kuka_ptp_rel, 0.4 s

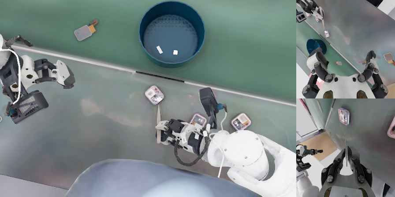R joints -34 -36 1 -117 63 24 1, 299 3 65, 20 76 -62, -39 -52 -76, 7. L joints -53 -24 68 -108 105 -35 53, 302 257 180, -19 -54 -82, -61 72 -33, 120. Camera 181 8 983, 19 4 -98, 21 -98 0

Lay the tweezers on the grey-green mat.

R: PTP_REL {A1 -1.69, A2 0.03, A3 1.85, A4 0.01, A5 -0.87, A6 0.74, A7 0.52}
R: GRIP(5.6)
L: GRIP(120.2)
